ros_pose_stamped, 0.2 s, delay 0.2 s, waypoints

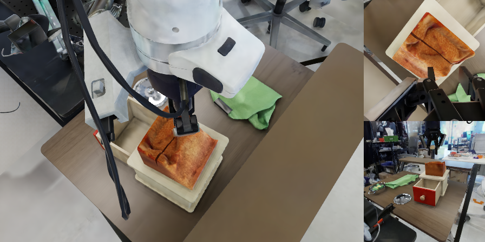R 642 -166 228, 2 1 -100, -80 60 -1, 38. Camera 785 -318 629, -30 33 -89, 73 68 0
pose: {position: {x: 0.6421, y: -0.1655, z: 0.2279}, orientation: {x: -0.447, y: 0.895, z: 0.002, w: 0.011}}
gripper: {position: 0.0383}

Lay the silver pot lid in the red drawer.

pose: {position: {x: 0.5180, y: -0.1149, z: 0.1987}, orientation: {x: -0.165, y: 0.984, z: -0.001, w: 0.061}}
gripper: {position: 0.0380}
